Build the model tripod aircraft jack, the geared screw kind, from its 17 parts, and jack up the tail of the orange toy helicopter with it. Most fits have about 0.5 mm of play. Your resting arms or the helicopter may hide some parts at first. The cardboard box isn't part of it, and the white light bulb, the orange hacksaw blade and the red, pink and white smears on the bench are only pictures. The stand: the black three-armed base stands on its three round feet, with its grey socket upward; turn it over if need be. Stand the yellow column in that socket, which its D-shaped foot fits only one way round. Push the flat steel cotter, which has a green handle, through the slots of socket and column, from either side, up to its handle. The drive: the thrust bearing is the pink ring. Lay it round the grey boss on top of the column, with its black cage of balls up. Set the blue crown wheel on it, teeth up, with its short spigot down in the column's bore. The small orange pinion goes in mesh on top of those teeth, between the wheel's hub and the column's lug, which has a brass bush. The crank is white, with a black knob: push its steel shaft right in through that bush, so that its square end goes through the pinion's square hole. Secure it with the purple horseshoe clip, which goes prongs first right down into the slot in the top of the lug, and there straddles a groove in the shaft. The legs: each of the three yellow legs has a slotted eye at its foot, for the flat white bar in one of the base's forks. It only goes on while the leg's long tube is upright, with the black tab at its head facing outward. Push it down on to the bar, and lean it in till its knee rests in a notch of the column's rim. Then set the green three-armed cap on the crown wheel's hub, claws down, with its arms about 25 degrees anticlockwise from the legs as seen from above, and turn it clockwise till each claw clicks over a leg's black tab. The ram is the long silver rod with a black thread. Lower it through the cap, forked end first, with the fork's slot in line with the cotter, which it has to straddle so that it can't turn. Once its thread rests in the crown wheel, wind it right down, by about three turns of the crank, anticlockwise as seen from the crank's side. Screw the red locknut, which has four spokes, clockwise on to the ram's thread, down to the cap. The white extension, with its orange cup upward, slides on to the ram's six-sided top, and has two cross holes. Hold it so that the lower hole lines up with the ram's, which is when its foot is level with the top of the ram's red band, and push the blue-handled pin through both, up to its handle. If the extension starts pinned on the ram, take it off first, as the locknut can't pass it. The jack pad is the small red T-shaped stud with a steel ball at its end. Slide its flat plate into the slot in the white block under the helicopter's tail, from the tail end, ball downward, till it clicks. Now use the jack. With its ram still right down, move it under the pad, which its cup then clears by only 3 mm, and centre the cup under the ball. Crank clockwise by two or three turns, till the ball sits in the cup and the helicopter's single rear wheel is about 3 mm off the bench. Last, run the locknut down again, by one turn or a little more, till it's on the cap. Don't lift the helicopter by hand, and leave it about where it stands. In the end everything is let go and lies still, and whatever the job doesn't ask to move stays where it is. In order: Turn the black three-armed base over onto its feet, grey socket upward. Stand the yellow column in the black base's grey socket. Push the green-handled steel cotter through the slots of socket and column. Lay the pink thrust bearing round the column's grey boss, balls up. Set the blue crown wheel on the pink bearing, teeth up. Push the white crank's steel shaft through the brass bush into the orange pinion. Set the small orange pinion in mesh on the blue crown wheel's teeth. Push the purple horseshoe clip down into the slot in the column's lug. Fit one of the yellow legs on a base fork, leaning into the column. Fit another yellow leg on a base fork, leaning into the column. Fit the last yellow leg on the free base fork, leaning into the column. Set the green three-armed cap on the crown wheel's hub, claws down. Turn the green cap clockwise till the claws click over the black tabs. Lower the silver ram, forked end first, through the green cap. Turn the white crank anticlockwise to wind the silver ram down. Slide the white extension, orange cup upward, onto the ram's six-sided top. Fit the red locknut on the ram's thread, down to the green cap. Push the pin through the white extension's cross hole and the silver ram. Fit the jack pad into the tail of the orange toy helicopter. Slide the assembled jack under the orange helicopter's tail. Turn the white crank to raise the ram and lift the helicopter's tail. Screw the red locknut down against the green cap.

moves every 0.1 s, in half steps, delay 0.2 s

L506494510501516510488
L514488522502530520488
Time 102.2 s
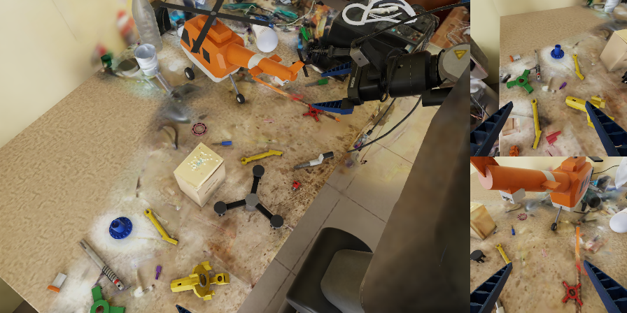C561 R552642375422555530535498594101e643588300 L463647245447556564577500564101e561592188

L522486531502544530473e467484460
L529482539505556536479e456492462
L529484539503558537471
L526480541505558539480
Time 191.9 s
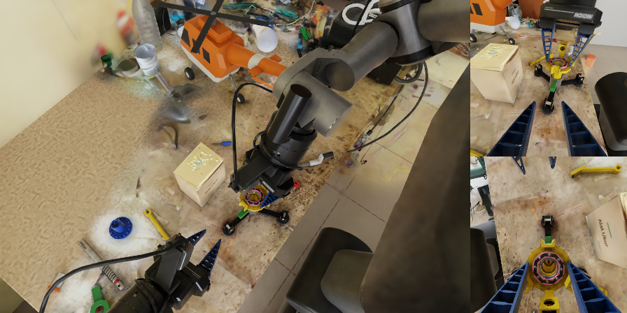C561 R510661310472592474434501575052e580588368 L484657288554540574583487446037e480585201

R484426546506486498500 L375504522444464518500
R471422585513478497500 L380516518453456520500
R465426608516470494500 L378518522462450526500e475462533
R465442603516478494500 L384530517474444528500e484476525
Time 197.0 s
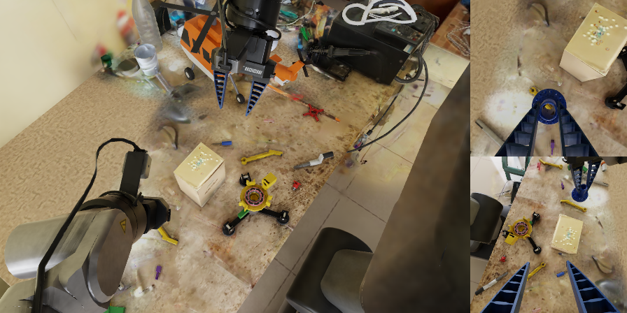C561 R499620342483587453406499534052e576563380 L457651304505587549599500490024e462553217

R501504499 L621474519501548499490
R501504499 L621480521501546499490
R501504499 L622490520500548500490
R501504499 L622506520500548500490
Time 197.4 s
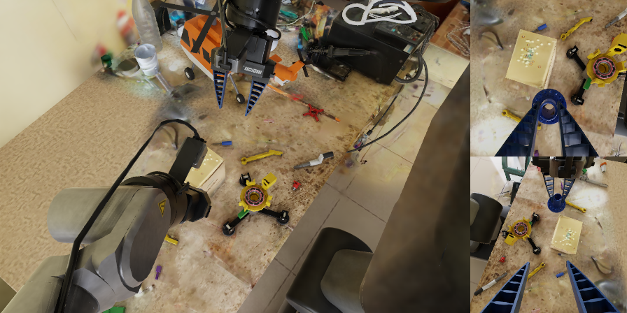C561 R499620342482587453406499534052e576564380 L481645308521587545591500458024e462554220

R501504499 L619514520500548500490e508542560
L596518511500538500490e510542550
L572516511501526499490
L534510505500514500490
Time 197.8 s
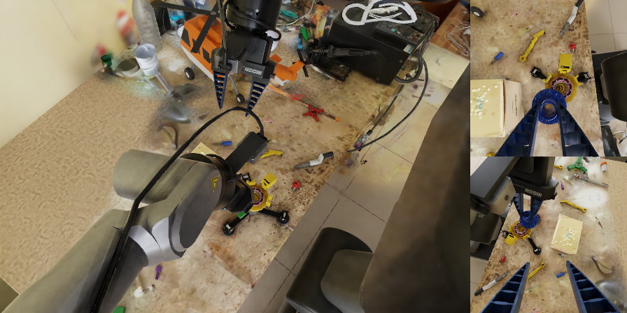C561 R499620342482587453406499534052e576565380 L504647311534587536572500431024e462558230

Re496510496 L511504501
Re496508496
hold
hold
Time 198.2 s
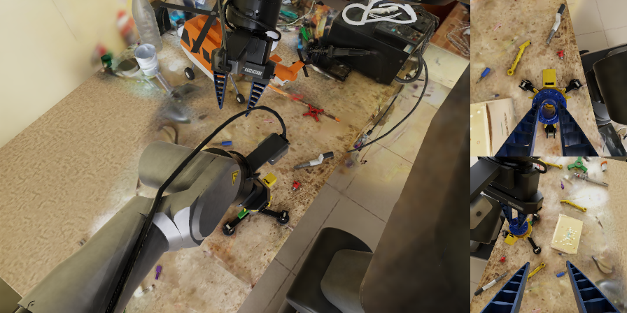C561 R499620342483587453406499534052e575565379 L511648312538587533566500424024e463561234

hold
L500502500499494499490
L499504501499490499490
L500506500500488500490
L503506497500488500490
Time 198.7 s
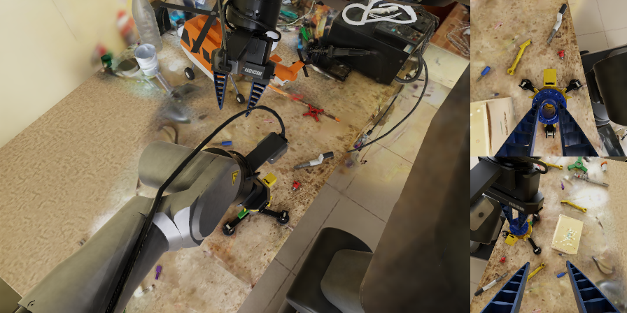C561 R499620342483587453406500534052e575566379 L511649312537587533568499426024e463561234

L503506497499488499490
L501506499499488499490
L501506499501494499490
L503508497
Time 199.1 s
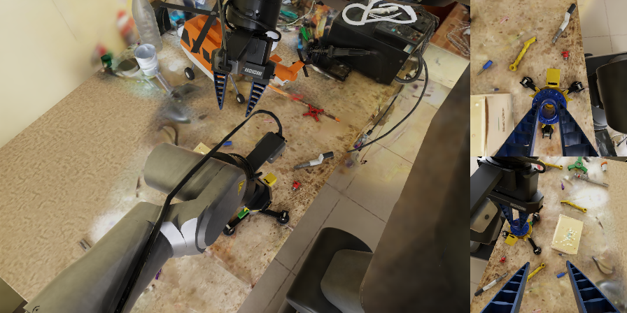C561 R499620342483586453406500534052e575566379 L511650313534587536574499433024e463562233

L500508497
L499508499
L500510500
L501510499
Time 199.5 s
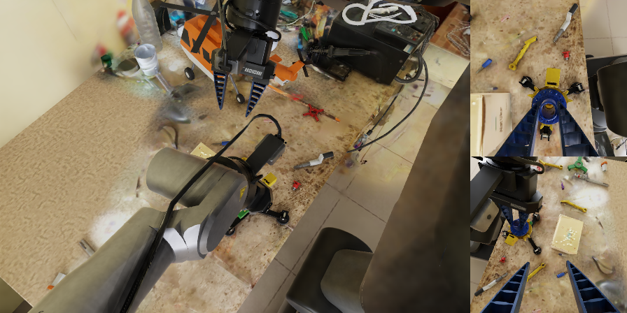C561 R499620342483587453406500534052e575566379 L511651312534586537575499434024e463563233

L500506500
hold
hold
hold
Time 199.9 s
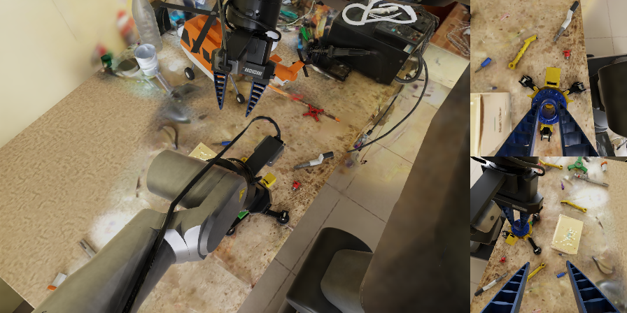C561 R499620342483587453406500534052e575566379 L511652312534586537575499434024e463564233

hold
L501504499
L501506499
L500508500
L500510500
L500506500
hold
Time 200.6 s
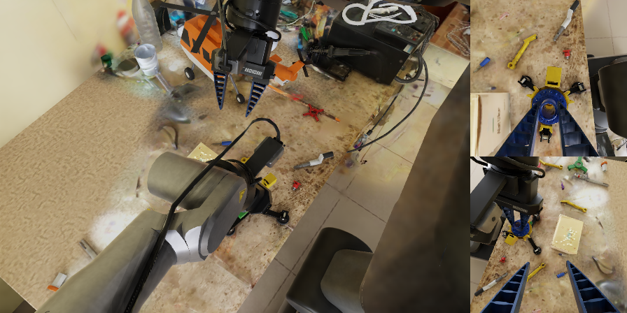C561 R499620342483587453406500534052e575566379 L511653312534586537575499434024e464565233

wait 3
L500502500500500500514
L500502500500500500514
L500502500500500500512
hold
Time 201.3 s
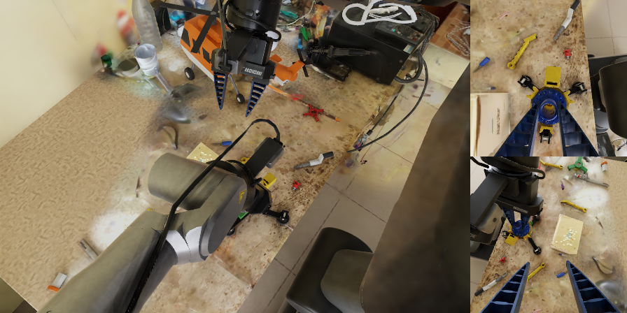C561 R499620342483587453406500534052e575566379 L511654312534586537575499434029e464565233

hold
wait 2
L493484493
L488470487
R506514486500518500491 L467472457500496500500
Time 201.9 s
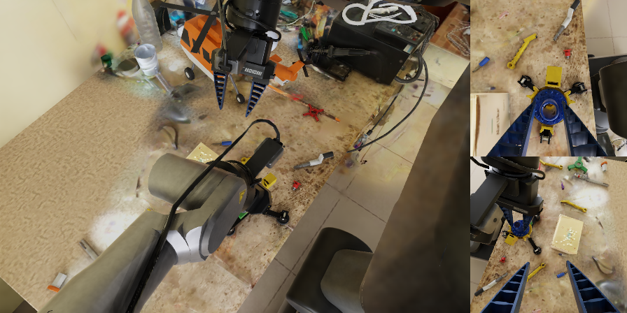C561 R499620342483587453406500534052e576566379 L511654312534586537575499434036e464564232

R512530471500534503491 L453482429
R527552452498548507484 L441508400500492500500
R535564440498560510488 L440526390500488500500e515486385
R568570432495552518494 L439536380497488500506e525488390
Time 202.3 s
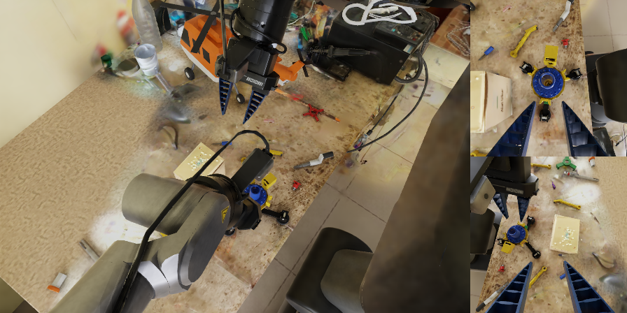C561 R499624338472586458414497551041e583568379 L503650302533586539576500435036e463559221

R592570429494540527500e659558453 L442532386499488499506
R621564446497514532500e686516445 L437532387499486499506
R631550458496494538500 L435536384497486500500
R639560491497492530500 L436536383497486500500
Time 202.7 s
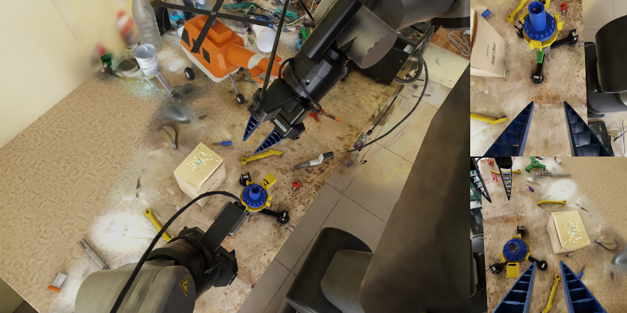C561 R510636328444577470438484576033e608575375 L491656280531586541580501440042e467555200

R639568506494496524500 L438534384499486499500
R622584529488512511500 L435534384499486499500
R610594539480522502500 L435534384497486500500
R590596551478530496500 L435534384497486500500
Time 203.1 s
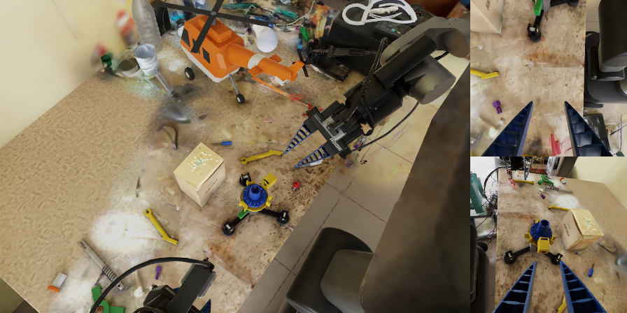C561 R533645326427560466441471575033e634564367 L478663257528586543584501445044e473552188

R583600555476534491500 L436532386499488499500e535526467
R570596555475536493500 L436534386499486499500e533538474
R573596555475534493500 L439534389500486500500
R555576544482526495500e502546472 L451526412500490500500
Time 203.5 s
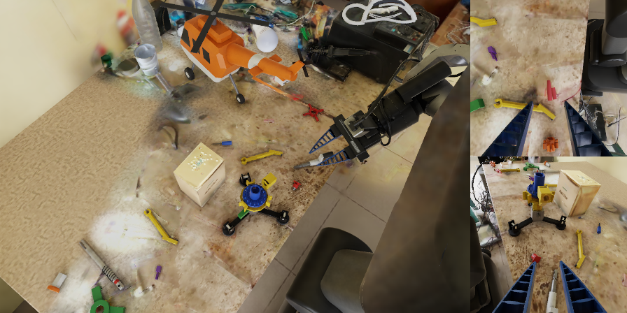C561 R551664337421556473459486590033e637566364 L465670233525586544587500451044e479555181

R542558532488518495500e503540473 L463518437500492500500
R520528517493512498500 L480508472
R510512505 L493502493
L498498507
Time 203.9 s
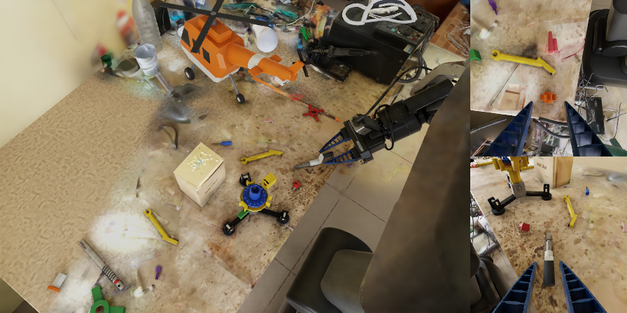C561 R560677345419556480475499597033e636574360 L457675217522586545590500455044e482562180

L498498504
L498498504
L498498504
L498498504
L498498504
L498498504
L498498504
L498496504
L498498504
hold
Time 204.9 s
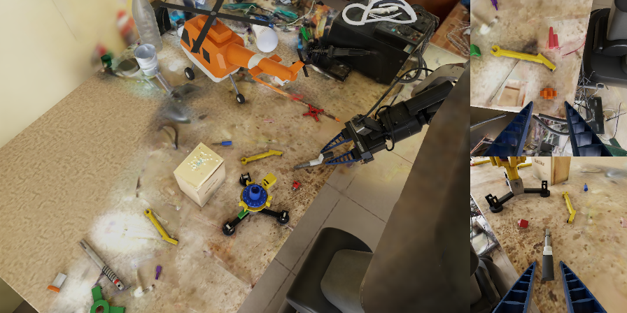C561 R561678345419556481476499597033e636574360 L456675216522586545590500456044e482563180

hold
R486510496 L504514510
R469520492 L507528520501498501500
R466520492 L509530519
R472514495 L508524512
R482512497 L505520506
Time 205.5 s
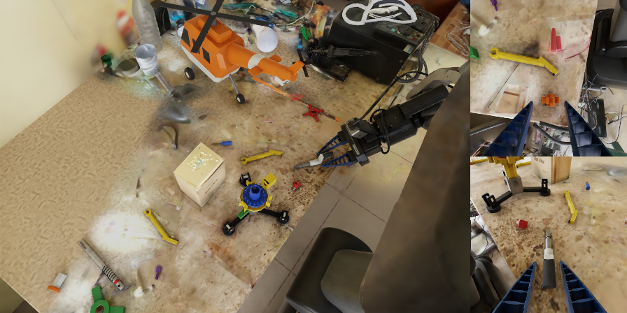C561 R558681344419556481477500597033e635577359 L457679219521586547590501457044e482565181

R482510497 L502514509
R490506498499500499467 L501508504499500501460
R494502500499500499467 L499502501499500501460
R499500501501500499481 L500500500500500500470
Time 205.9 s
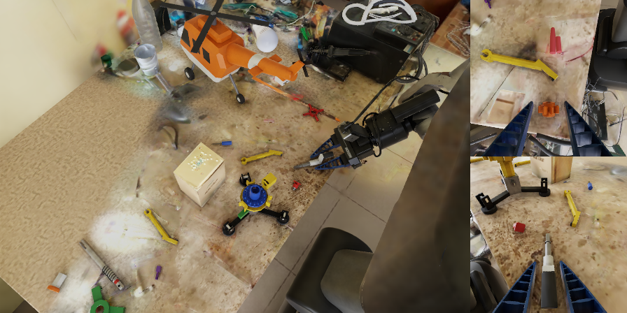C561 R555683344419556481477500597033e633580358 L458682221521586547590501457044e483568182

R499500501501500499487 L499500499500500500475
R499500501500500500487 L499500499500500500475
R501500501500500500487 L500500500500500500475
hold
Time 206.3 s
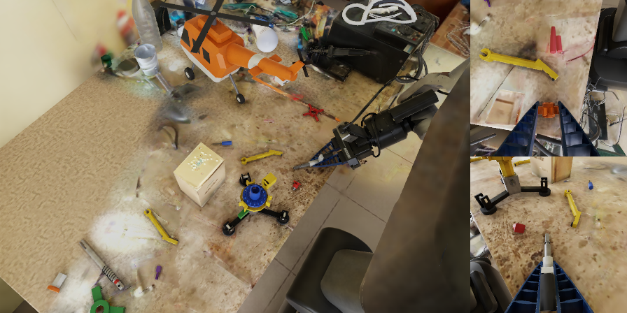C561 R554683343420556481477500597014e633580358 L458682221521586546591501458026e483568182

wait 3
R499482501 L500482500
R499464499 L500462500
R470436484512480511490 L513430521500504500490
R444416470523460520490 L528408547500506500490
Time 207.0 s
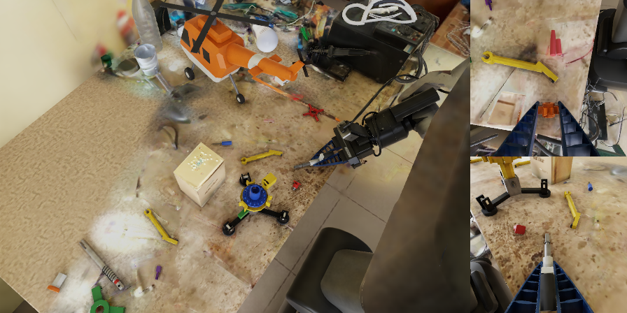C561 R555682343420557481477500597014e634579359 L458681221521586546590501457026e482567182

R419406463530448527490 L540398566500510500490
R412410461532442530490 L544398571500510500490
R428428467527454524490 L549408582500512500490
R443446478522466518490e475488523 L554418588499514501490
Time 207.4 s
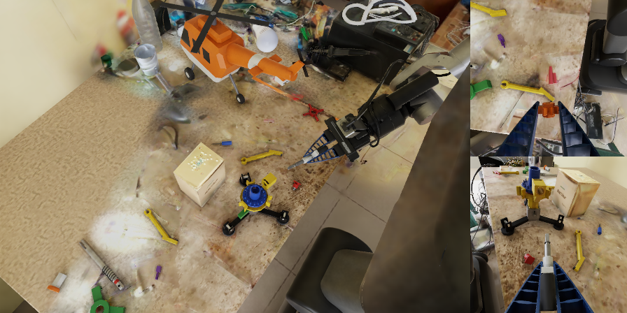C561 R544665337420550466451479585014e632572365 L464662231523586545589500455026e481549178

R472472487511482509490e490496509 L558432601501516501490
R484488500504496504490 L559442606501516501490
R497498503 L564454612501516501490
L567460615501518501490e473548530
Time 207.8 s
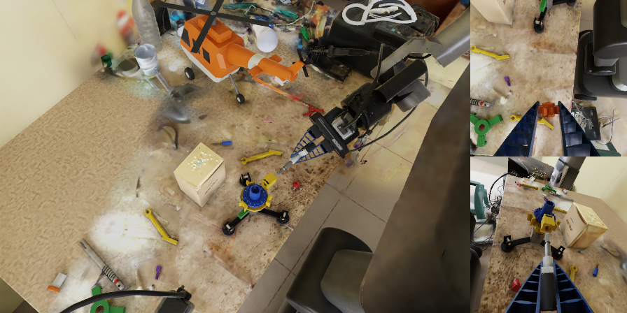C561 R535656332423546456438464570014e627569370 L474648247526587543586500449026e480539180

L568464616503518500490e468564542
L565462616504516502490
L567468615501516501490
L567472617501516501490
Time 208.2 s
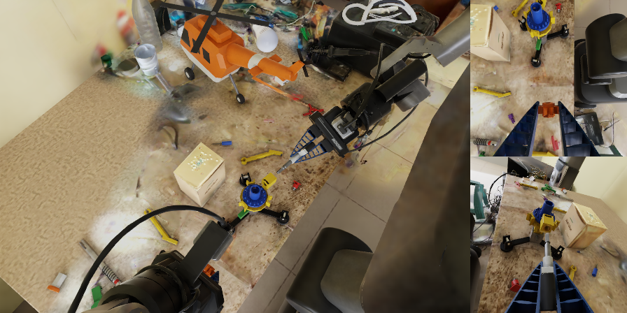C561 R535656333423546456439464570014e627569370 L487641269530587539581499441026e474547186

L569492618503518500490
L568508616503518500490e485586625
L564534609500514500490e502590626
L564546609500512500490
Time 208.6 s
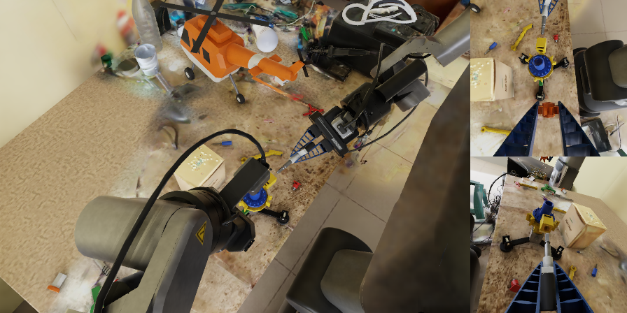C561 R535656333423546456439464570014e627569370 L501636292534587537574499433026e466560205

L549548579500510500490
L535540557500508500490
L513524526
L505506509
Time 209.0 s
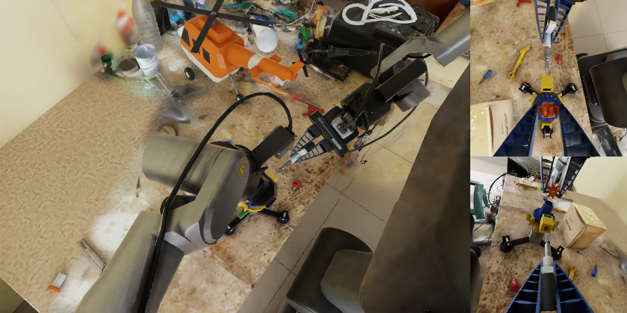C561 R535656333423546456439464570014e627569370 L514645314538587533567499426026e468576230

L496502501
L496502501
hold
hold
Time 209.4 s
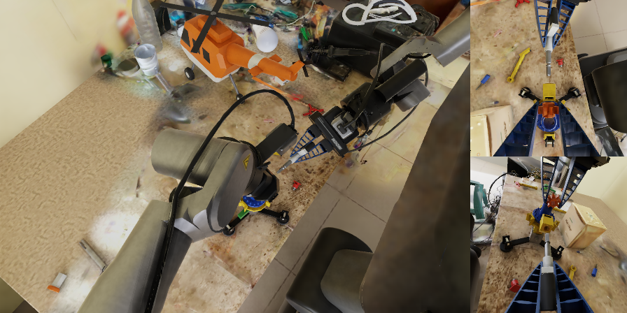C561 R535656333423546456439464570014e627569370 L515647316538587533566499425026e469578233

hold
L499506499501502504490
L499510499502504506490
L503506497
L504506499
L504508499
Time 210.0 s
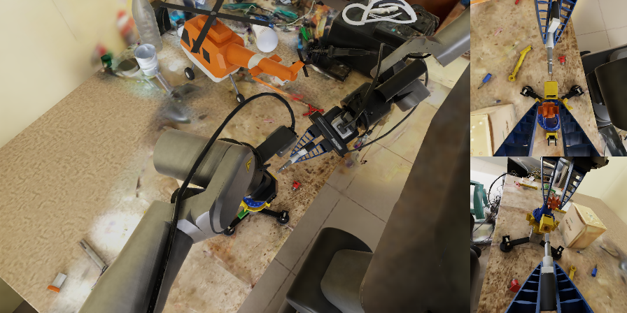C561 R535656333423546456439464570014e627569370 L514648316536587533565501424026e469578233

L501510499
L499510499
L501510499
L503508497
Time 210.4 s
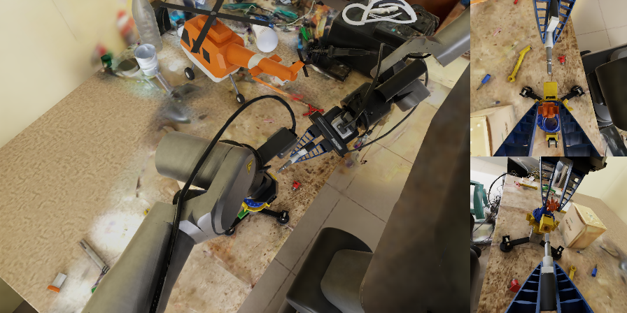C561 R535656333423546456439464570014e627569370 L515649316536587533565502424026e470578233

L501510499
L501510499
L501510499
L501510499
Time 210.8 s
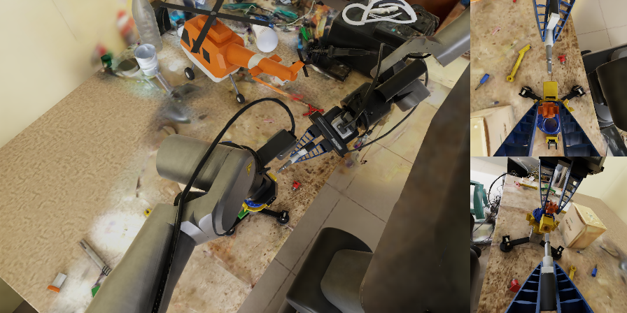C561 R535656333423546456439464570014e627569370 L515651316536587533565502424026e470579233

L501510499
L501508499
L501506499
hold
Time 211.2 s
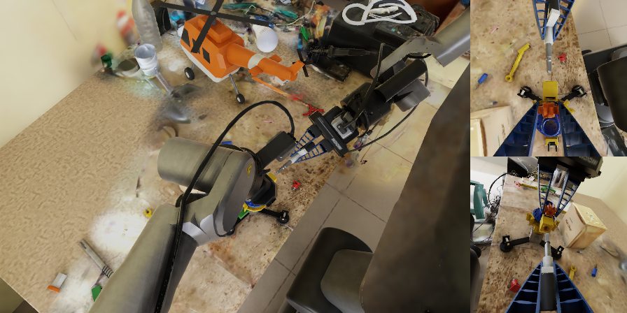C561 R535656333423546456439464570014e627569370 L515653316536587533565502424026e470580233

hold
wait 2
L501504499
L500508500
L500508500
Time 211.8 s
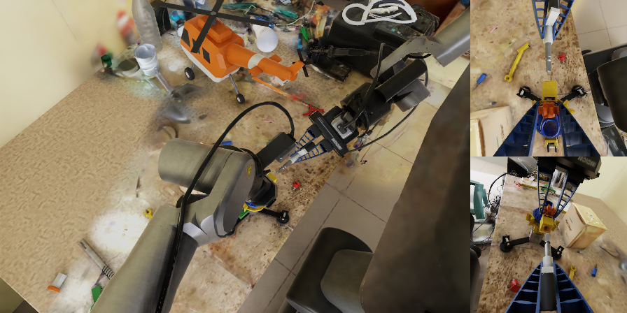C561 R535656333423546456439464570014e627569370 L515653316536587533565502424026e471580233

L500508500
L501508499
L500508497
L500508500
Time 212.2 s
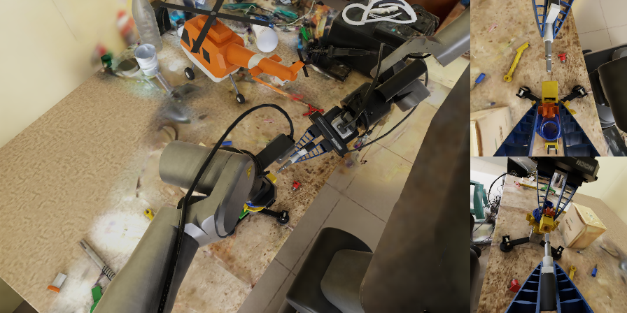C561 R535656333423546456439464570014e627569370 L515655316536587533565502424026e471581233

L500508500
L500506500
hold
hold
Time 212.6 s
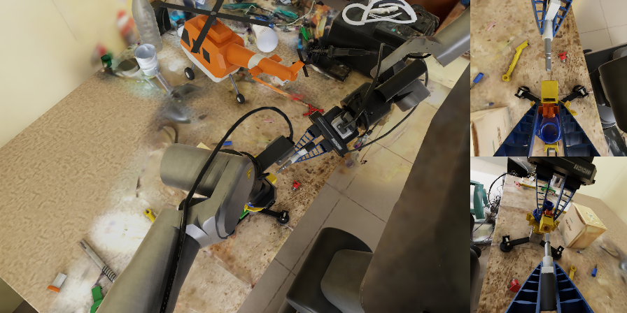C561 R535656333423546456439464570014e627569370 L515656316536587533565502424026e471581233

hold
hold
L501500499
L500498497
L500498497
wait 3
R496500496
R492500491
R489498488499502499490
R489498488
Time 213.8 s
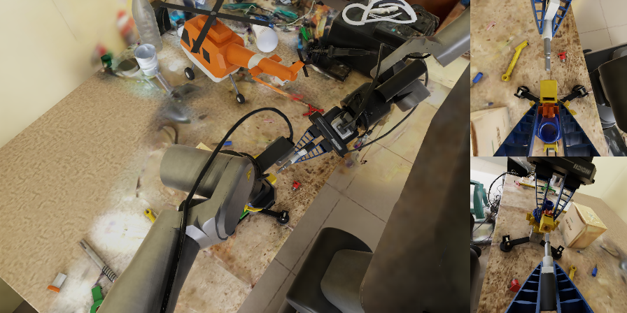C561 R534656332423546456439464570014e627569370 L515656316536587533565502424026e471581233

R487496488
R487498488
R491498492
R491498492
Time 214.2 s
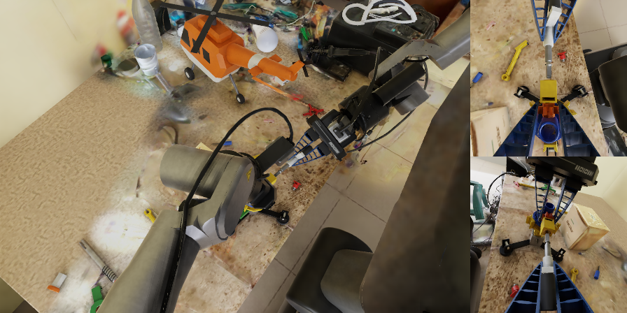C561 R532656330423547457439465571014e627570369 L515656316536587533565502424026e471581233

R489498491
R488498489
R489498491
R491498492
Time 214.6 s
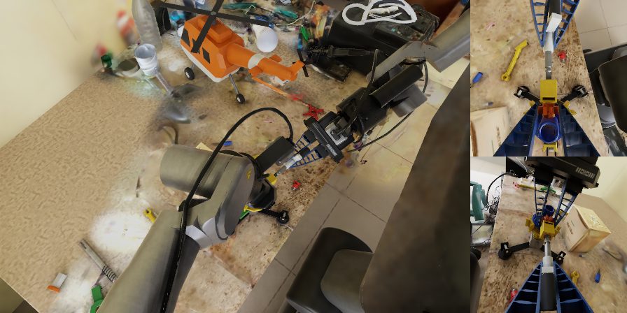C561 R531656329423547457439465571014e627571369 L515656316536587533565502424026e471581233

R491498492
R491500492
R492500491
R492498491
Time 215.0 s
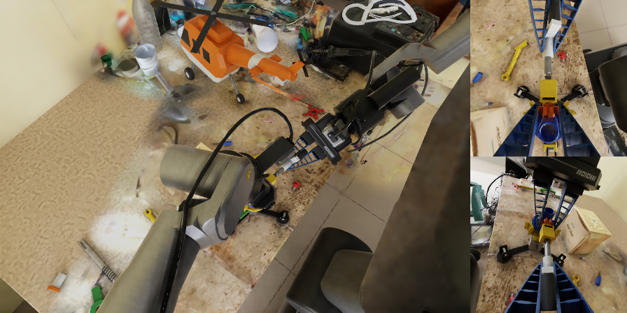C561 R529656328423547457439465571014e626572369 L515656316536587533565502424026e471581233

R491498492
R491500492
R492500491
R491500490
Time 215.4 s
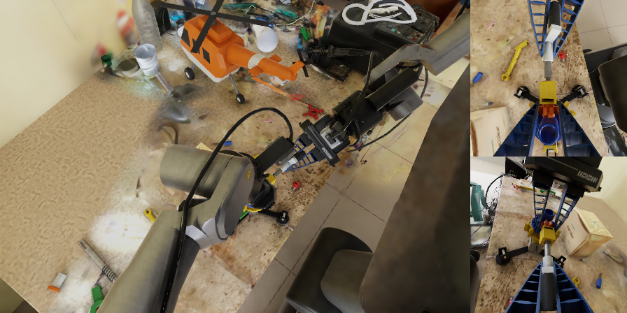C561 R528656327423547457439465571014e625573369 L515656315536587533565502424026e471581233

R489500488 L503500503
R491498490
R495498494
R497498497
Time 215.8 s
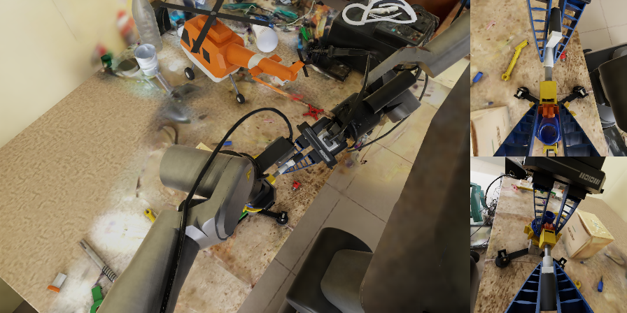C561 R526656325423547457439465571014e625574369 L515656315536587533565502424026e471581233

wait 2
R500500500
R503500503
R507500505
R508500506
R505500503
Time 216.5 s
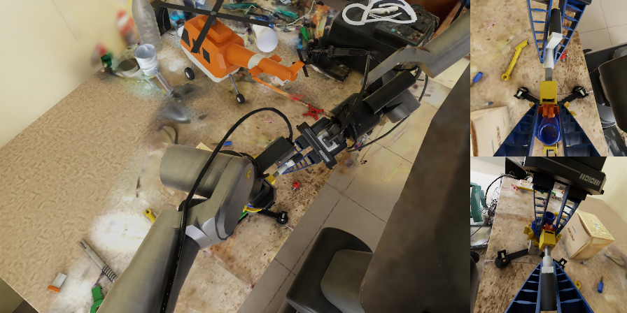C561 R526656325423547457439465571014e625574369 L515656316536587533565502424026e471581233

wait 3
R497500497
R493500495500498503490
R493500495
R493500495
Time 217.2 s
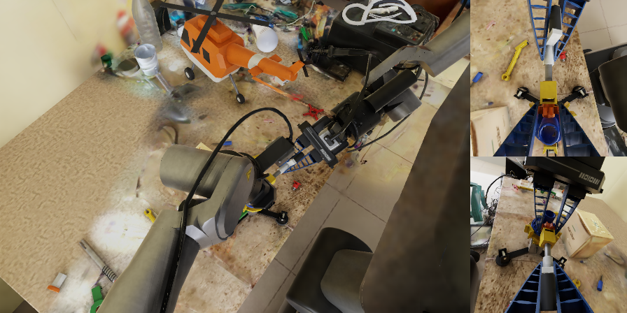C561 R527656326423546457439464571014e625574369 L515656316536587533565502424026e471581233

R492500494
R492500494
R495500494
R497500497
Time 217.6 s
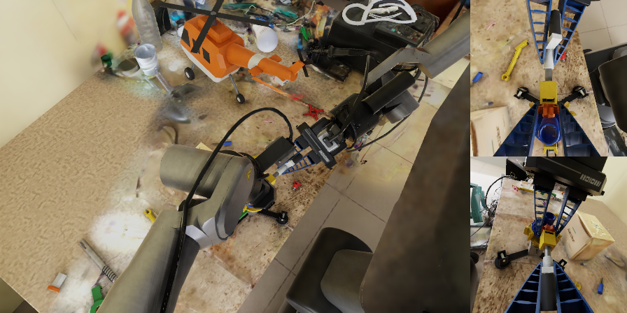C561 R526656325422545456439464571014e624575369 L515656316536587533565502424026e471581233

hold
hold
R497500497 L500500500500500500514
R495500494 L500500500500500500507
R493500493 L500500500500500500505
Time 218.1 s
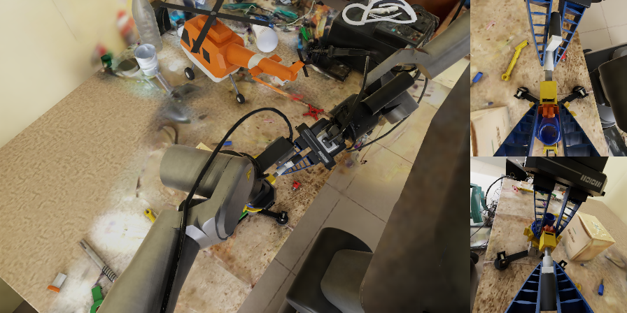C561 R526656324422545456439464571014e624575368 L515656316536587533565502424026e471581233

R492500494
R492500494
R493500495
R495500494
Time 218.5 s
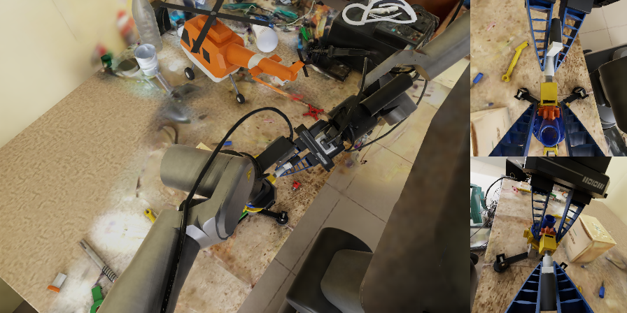C561 R525656323422545456439464571014e624576368 L515656316536587533565502424033e471581233

R492500494
R492500494
R492500494
R496500496
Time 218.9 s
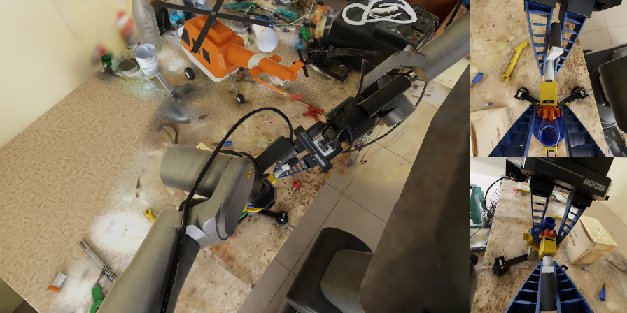C561 R524656323422545456439464571014e623577368 L515656316536587533565502424033e471581233

hold
hold
hold
L493484495
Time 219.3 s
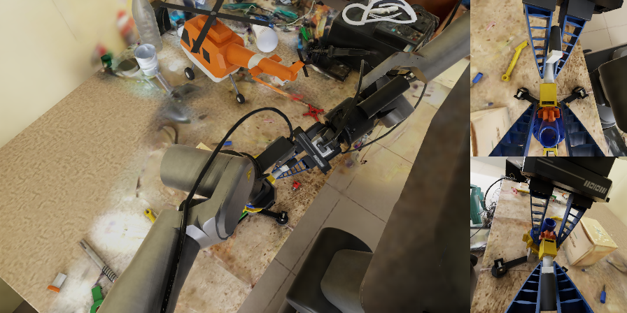C561 R523656322422545456439464571014e623577368 L515656316536587533565502424033e471581233

L487470488
L466440477501494501491
L451420466500488500491
L429416453501480499492
L418422444503474500500
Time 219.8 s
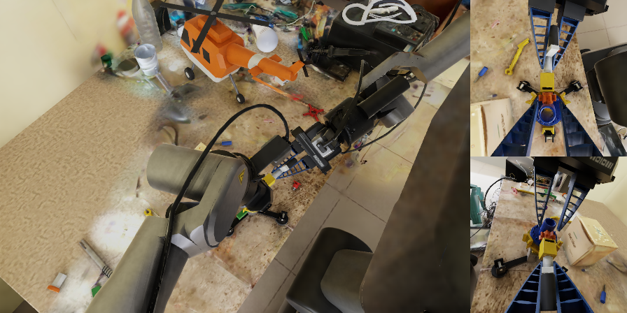C561 R523656322422545456439464571014e623577368 L512651312536587533566501425030e469578229

L406466431500468500500
L402504426501466499500e521476394
L400532417499464499500e532488400
L401542422499464499500
